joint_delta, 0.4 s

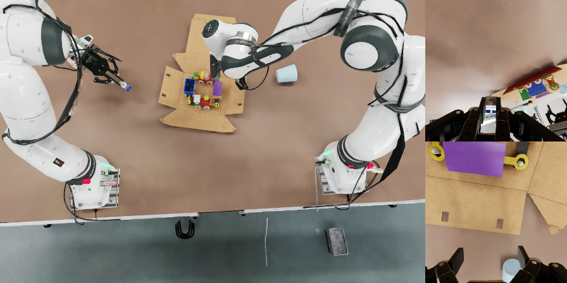R joints 28 28 26 -111 -26 111 -19, 357 -149 98, -3 -42 -91, 100 -2 -2, 84. L joints -36 26 42 -130 -54 96 4, 383 405 103, -41 -68 -61, 69 -67 28, 19. Camera -255 16 1139, 31 0 -95, -6 -100 -1

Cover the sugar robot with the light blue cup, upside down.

R498487469463430469481501 L489488482521535490563499
